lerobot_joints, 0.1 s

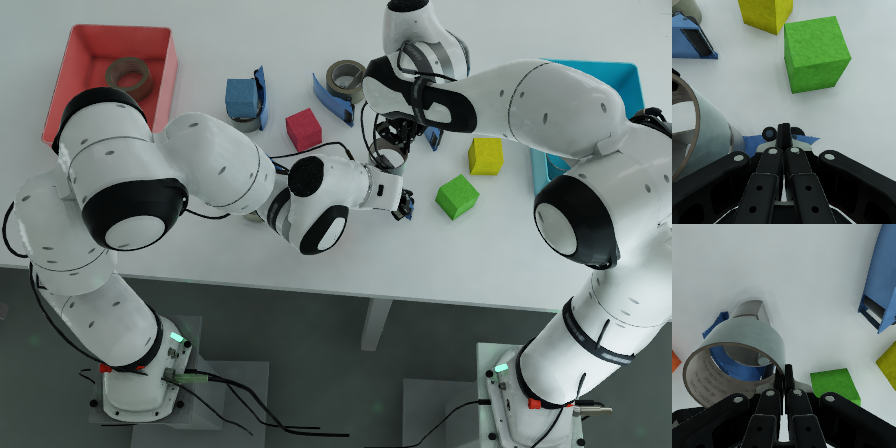R joints 38 8 -4 -117 2 112 6, 416 -107 110, -22 -10 -97, 47 -88 -1, 4. L joints -44 11 -23 -144 -22 197 23, 324 -117 73, 33 -57 -75, -87 -50 -1, 0. Camera -246 -4 1195, 40 2 -92, 8 -100 1
{"right_j1.pos": 37.8, "right_j2.pos": 7.7, "right_j3.pos": -4.5, "right_j4.pos": -116.9, "right_j5.pos": 1.8, "right_j6.pos": 112.4, "right_j7.pos": 5.6, "right_grip.pos": 5, "left_j1.pos": -44.2, "left_j2.pos": 11.5, "left_j3.pos": -22.9, "left_j4.pos": -143.8, "left_j5.pos": -22.1, "left_j6.pos": 197.5, "left_j7.pos": 23.1, "left_grip.pos": 0}

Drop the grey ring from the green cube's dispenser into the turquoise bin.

{"right_j1.pos": 37.9, "right_j2.pos": 7.9, "right_j3.pos": -4.5, "right_j4.pos": -117.5, "right_j5.pos": 1.2, "right_j6.pos": 113.0, "right_j7.pos": 6.4, "right_grip.pos": 0, "left_j1.pos": -44.2, "left_j2.pos": 12.0, "left_j3.pos": -22.9, "left_j4.pos": -143.9, "left_j5.pos": -22.0, "left_j6.pos": 196.9, "left_j7.pos": 23.2, "left_grip.pos": 0}
